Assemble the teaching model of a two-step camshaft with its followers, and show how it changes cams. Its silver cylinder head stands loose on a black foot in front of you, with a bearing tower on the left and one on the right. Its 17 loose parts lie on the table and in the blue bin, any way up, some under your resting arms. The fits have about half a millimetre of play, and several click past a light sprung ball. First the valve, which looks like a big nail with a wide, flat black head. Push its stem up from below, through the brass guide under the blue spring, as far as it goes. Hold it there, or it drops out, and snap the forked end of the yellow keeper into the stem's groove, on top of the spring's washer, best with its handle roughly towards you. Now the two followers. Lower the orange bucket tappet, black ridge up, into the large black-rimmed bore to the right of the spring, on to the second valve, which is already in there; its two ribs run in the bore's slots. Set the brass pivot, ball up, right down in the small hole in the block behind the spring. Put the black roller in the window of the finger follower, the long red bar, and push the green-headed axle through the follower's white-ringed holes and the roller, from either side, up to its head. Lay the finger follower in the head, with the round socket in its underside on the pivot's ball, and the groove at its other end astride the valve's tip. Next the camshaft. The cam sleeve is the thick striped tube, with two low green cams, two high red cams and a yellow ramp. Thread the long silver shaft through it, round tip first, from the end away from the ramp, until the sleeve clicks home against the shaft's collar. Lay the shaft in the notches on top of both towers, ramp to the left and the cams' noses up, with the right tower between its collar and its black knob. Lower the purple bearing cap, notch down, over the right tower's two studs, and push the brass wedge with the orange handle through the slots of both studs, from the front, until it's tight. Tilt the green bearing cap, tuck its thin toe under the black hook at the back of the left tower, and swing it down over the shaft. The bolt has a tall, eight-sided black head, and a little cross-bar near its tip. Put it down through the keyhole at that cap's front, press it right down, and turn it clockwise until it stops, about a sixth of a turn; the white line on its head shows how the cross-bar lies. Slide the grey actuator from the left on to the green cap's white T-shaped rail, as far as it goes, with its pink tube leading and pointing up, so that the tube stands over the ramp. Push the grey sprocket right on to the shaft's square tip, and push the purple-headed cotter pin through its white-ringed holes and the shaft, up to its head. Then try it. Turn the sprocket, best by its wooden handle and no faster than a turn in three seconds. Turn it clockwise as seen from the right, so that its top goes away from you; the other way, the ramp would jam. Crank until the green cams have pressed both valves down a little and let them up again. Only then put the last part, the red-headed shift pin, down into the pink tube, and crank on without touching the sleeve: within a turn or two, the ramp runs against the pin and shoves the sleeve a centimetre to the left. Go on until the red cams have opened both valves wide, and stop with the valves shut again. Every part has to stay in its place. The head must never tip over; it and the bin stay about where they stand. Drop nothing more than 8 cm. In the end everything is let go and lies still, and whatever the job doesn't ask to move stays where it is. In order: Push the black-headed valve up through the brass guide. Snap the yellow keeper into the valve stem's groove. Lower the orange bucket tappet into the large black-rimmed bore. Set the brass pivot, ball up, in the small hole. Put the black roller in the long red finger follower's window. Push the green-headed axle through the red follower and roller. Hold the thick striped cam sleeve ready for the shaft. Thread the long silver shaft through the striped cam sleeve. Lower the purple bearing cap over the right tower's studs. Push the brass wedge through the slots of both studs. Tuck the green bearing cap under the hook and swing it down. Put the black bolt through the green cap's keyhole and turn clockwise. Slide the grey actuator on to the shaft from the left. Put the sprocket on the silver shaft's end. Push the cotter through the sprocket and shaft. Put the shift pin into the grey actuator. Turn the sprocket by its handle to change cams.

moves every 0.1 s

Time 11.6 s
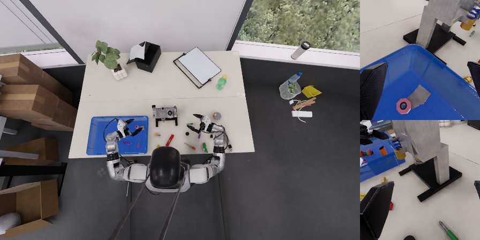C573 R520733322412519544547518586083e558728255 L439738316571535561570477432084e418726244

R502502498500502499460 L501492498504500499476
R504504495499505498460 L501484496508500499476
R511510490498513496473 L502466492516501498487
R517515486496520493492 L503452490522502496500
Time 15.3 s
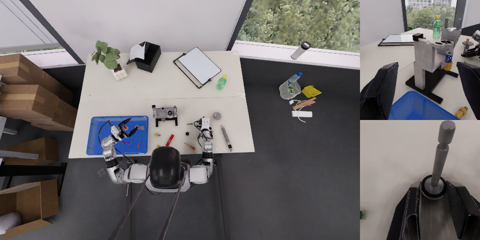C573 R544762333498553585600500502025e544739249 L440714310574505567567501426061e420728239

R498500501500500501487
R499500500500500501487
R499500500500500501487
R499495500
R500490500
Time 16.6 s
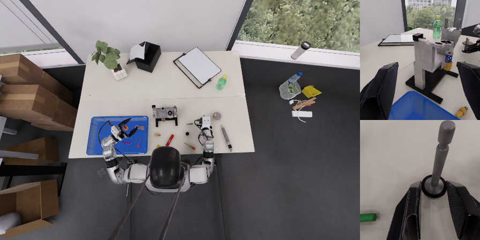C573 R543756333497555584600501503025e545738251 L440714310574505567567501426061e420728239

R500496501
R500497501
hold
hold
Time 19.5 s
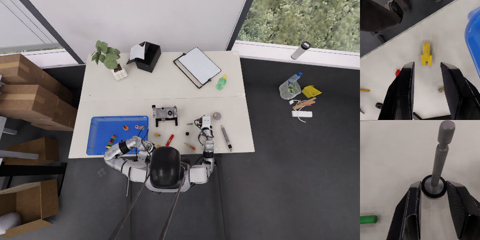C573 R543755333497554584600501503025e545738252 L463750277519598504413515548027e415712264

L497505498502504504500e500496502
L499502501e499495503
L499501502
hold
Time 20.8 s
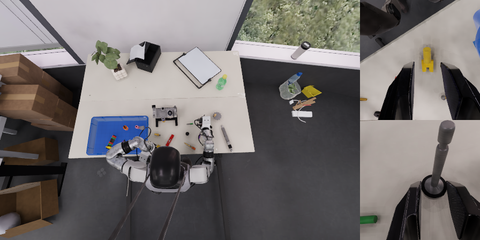C573 R543755333497554584600501503025e545738252 L465755278517598504413513548027e417714265

L503525502498498502500e505507503
L500519500e500498502
L500514500
L502508499
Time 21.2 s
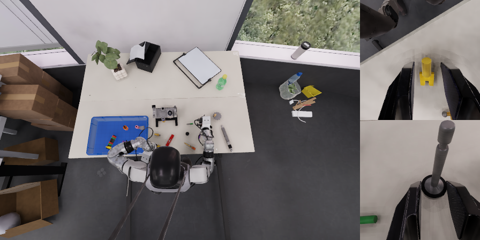C573 R543755333497554584600501503025e545738252 L465761278515599503412512547027e418716266

L501503500
L501501499500500500474
L501500498500500500474
L501500498500501500487
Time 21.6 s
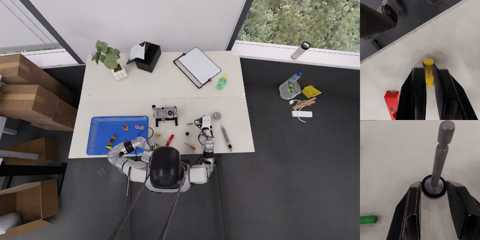C573 R543755333497554584600501503025e545738252 L465762278515599503412512546009e418716266

L501500498500501499492
L501500499500501499492
L501500500500500500492
L501495499
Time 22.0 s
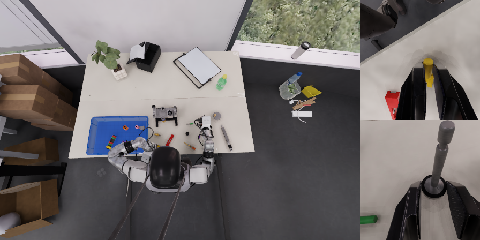C573 R543755333497554584600501503025e545738252 L465762278515599504412512547009e418715266

L501490499
L500482499e495478509
L501477499e494472510
L500484497
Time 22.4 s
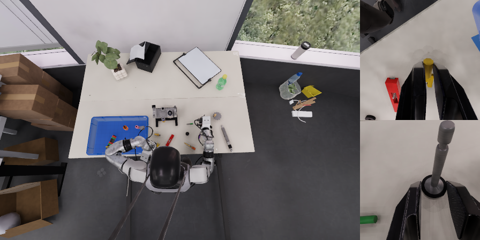C573 R543755333497554584600501503025e545738252 L465756280514599507412509547009e417710269

L503494492496500498492
L501499496
L501499498
hold
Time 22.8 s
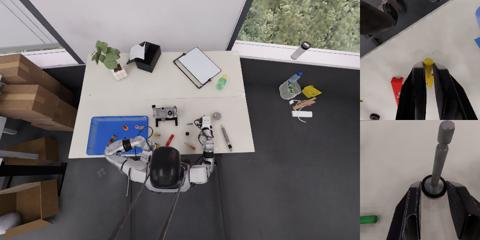C573 R543755333497554584600501503025e545738252 L465755279515599505413511547009e417709269

hold
hold
hold
hold
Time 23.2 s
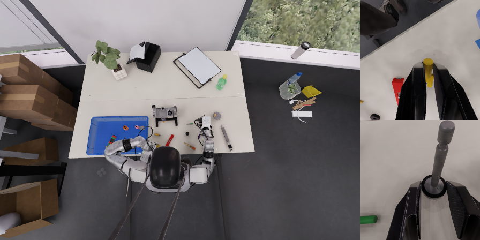C573 R543755333497554584600501503025e545738252 L465755278515599504413512547009e417708270

hold
L504498507
L507495515499499499492
L513494527498498500492
L516494534497497501492e520490530
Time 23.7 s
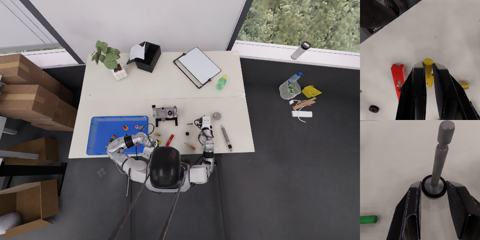C573 R543755333497554584600501503025e545738252 L469753285516599504412513546009e420708274

L518497537498497503492e525488532
L515502537498497504492
L515507535498497505492
L513508538500497506492
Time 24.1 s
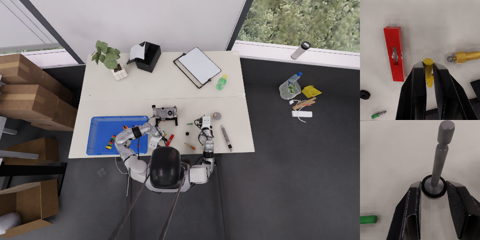C573 R543755333497554584600501503025e545738252 L476753297512599502411510544009e430705285

L510507536503497507492e528491519
L507507534504498507492e526489516
L502507527505498506492
L503506518503499504492
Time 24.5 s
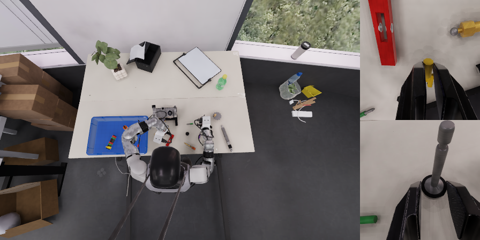C573 R543755333497554584600501503025e545738252 L479756306506600503409504542009e439704290

L500502513504499503492
L501498509503500501492
L500497506
L501497505
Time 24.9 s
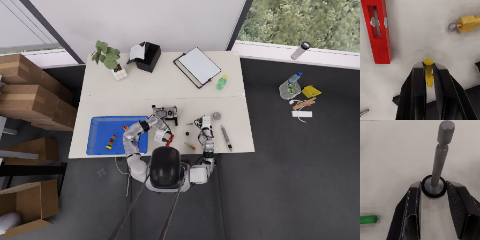C573 R543755333497554584600501503025e545738252 L479757307504600504409502541009e440704290

L501497505
L501497505
L501497504
L502497503
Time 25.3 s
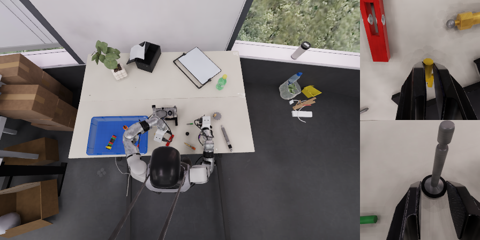C573 R543755333497554584600501503025e545738252 L479756308504600506409501542009e440704290

L502498502
hold
hold
hold
L500503500
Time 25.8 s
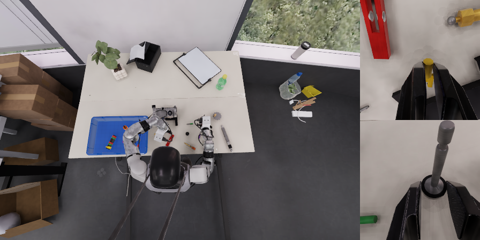C573 R543755333497554584600501503025e545738252 L480756309504600506409501542009e441704290

L500506499
L500509499
L500511498
L500510499
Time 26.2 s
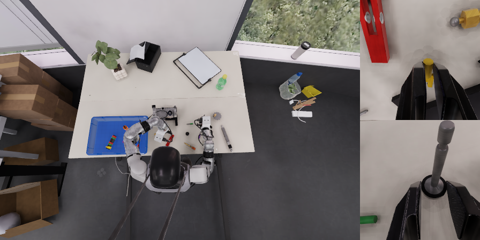C573 R543755333497554584600501503025e545738252 L480758309504600507409501542009e441705290

L499509499
L499507499
L499504499
L500502498500500500518
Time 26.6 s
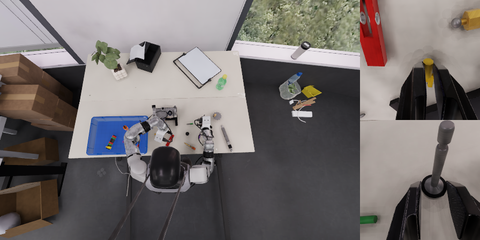C573 R543755333497554584600501503025e545738252 L480760309504600507409501542011e441706290

L500502498500500500518
L500502498500500500514
L499502499
L499501499
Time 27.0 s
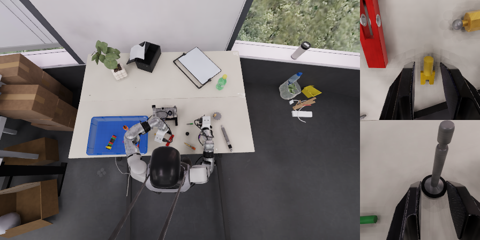C573 R543755333497554584600501503025e545738252 L480760308505600507409501542026e441706290

hold
hold
L499494499
L499486499
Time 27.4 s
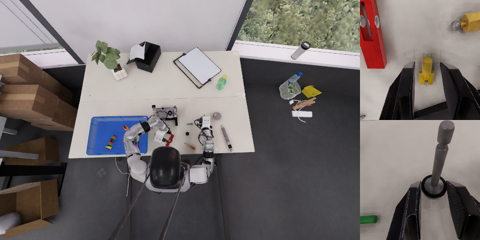C573 R543755333497554584600501503025e545738252 L479760309504600508409500542026e440705290

L499472498
L502462495
L502472495e497476502
L502488495497501499500e499485501
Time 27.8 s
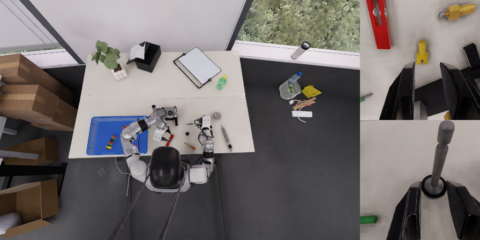C573 R543755333497554584600501503025e545738252 L479749309504599509409500542026e439699290

L501500496
L501501496
L501499498
L501499499
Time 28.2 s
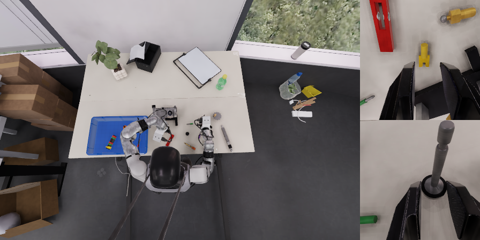C573 R543755333497554584600501503025e545738252 L479749308504600507410500543026e439698290

hold
hold
hold
hold
L509501491496498495500
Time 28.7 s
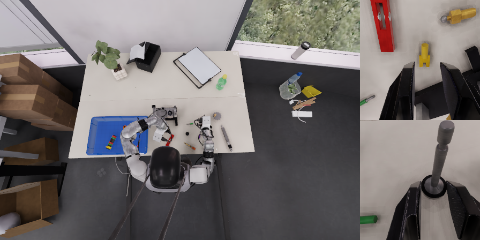C573 R543755333497554584600501503025e545738252 L479749308505600506410501543026e439698290

L517501482492496489500
L533499465484492479500
L546496454478488471500
L555485450472484464500
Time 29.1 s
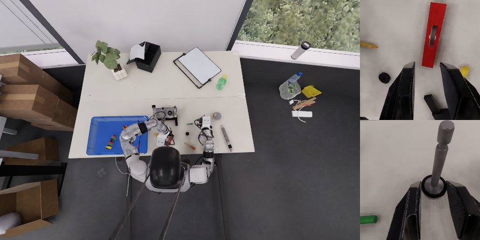C573 R543755333497554584600501503025e545738252 L490750295529595487410532530026e436703289

L558475452470481461500
L555463463469478461500
L551457471469476462500
L542452485469473464500
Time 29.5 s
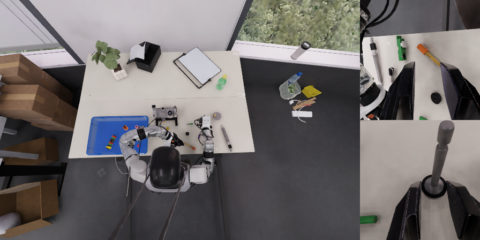C573 R543755333497554584600501503025e545738252 L509739282572563471432572486026e433712284

L536450493468472465500
L525451506468470467500
L517454516468468469500
L505462526468466472500
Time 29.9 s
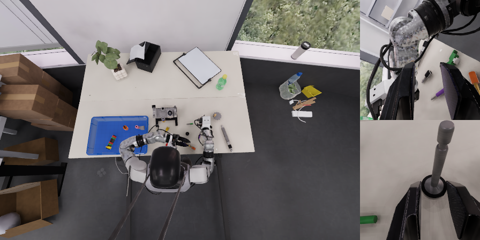C573 R543755333497554584600501503025e545738252 L518724284597520487477575438026e431721276

L498470533468464475500
L487483538467462479500e496525468
L479493541466462483500e499524467
L469509540466461488500
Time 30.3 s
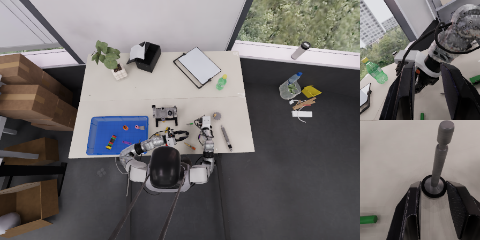C573 R543755333497554584600501503025e545738252 L513720298595500531528542414026e429729266

L462520538466460492500
L455536527465461498500
L451546519464462502500
L448553504466465508500
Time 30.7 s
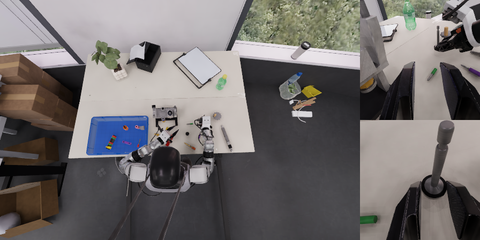C573 R543755333497554584600501503025e545738252 L498733308569521569569507428026e428734254

L447556493467468512500
L452550481471475515500
L457543476474481515500
L469530477482488513500
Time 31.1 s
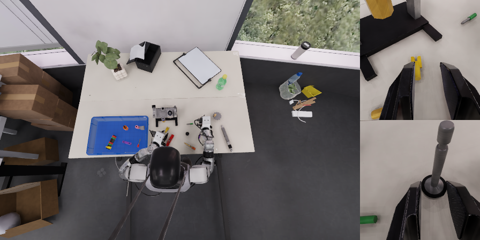C573 R543755333497554584600501503025e545738252 L481750305540555574588500453026e428735246

L478521480487493510500
L490510487493497505500
L497505491496499502500
L501502493
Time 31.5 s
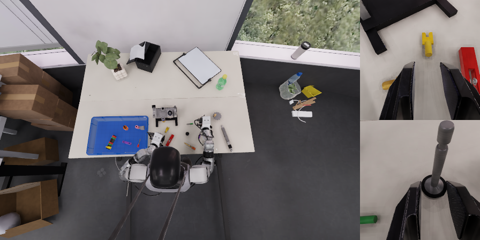C573 R543755333497554584600501503025e545738252 L476754302532563571590503457026e428735245

L502501494
L502500494
L502501494
L502501495
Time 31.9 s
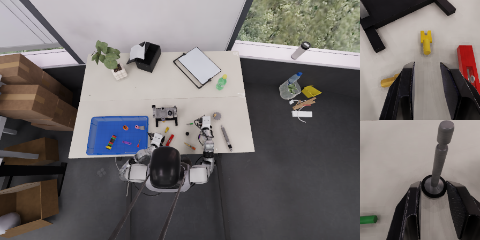C573 R543755333497554584600501503025e545738252 L477754301532563571590502457026e428735244

L501501497
hold
hold
hold
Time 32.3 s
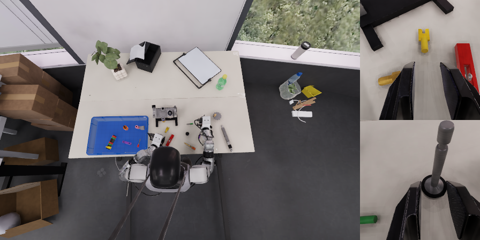C573 R543755333497554584600501503025e545738252 L477754301532564570590502457026e428735244

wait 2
L502504506501501499500
L505508512
L506511517
L507512517502500500500
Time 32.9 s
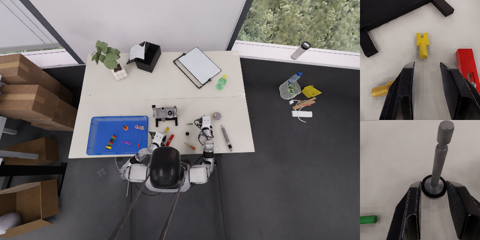C573 R543755333497554584600501503025e545738252 L479756304534563570590500456026e429736246

L506513516
L506514517
L505510515
L503508511
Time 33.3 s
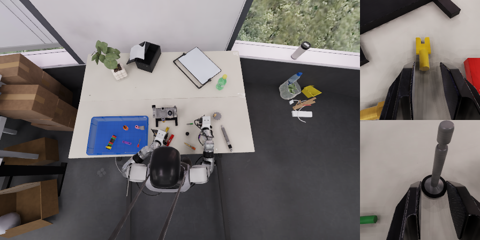C573 R543755333497554584600501503025e545738252 L481761308534562570590501456026e431737249

L501504507
L500501505
L500499504501500500475
L500498503501500500475
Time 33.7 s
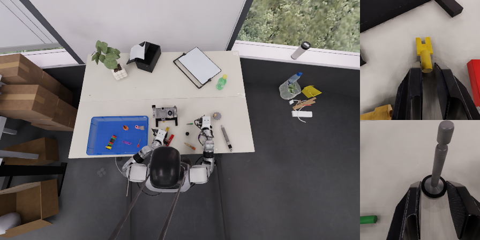C573 R543755333497554584600501503025e545738252 L482762309535562570590500456012e432737249

L500498503501500501487
L500498503501500501492
L499499502501500501492
L499500501501499500492
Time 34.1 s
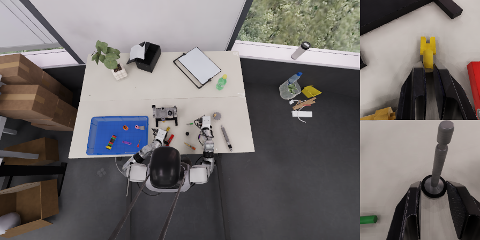C573 R543755333497554584600501503025e545738252 L482761310534562570589501455009e432737250

L499495501
L500490500
L500482499
L501476500
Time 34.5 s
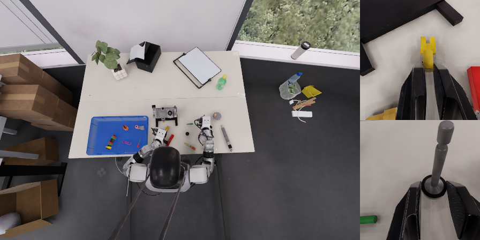C573 R543755333497554584600501503025e545738252 L481758310533561572590503456009e432737250

L501483499
L501492499
L500498499
L501498499
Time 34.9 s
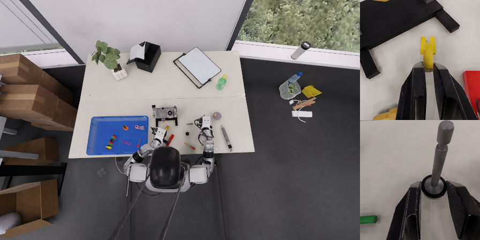C573 R543755333497554584600501503025e545738252 L481755310533562572590503456009e433737252

L501498499
L501498500
L501499500
hold
